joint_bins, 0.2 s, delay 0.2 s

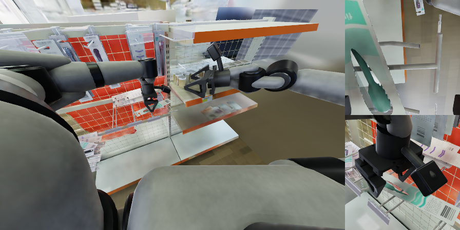R joints 41 115 85 -141 116 15 -18, 436 -11 1022, 37 88 -30, 92 -39 0, 89. L joints -70 45 -66 -104 -3 68 -83, 487 179 850, -11 3 -99, -94 -34 9, 70. Torso joints 619. Base. Camera 64 61 1222, 69 0 -72, -1 -100 0

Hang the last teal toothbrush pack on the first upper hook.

128 128 128 128 128 128 128 252 135 123 135 134 128 136 133 201 128 128 128 128
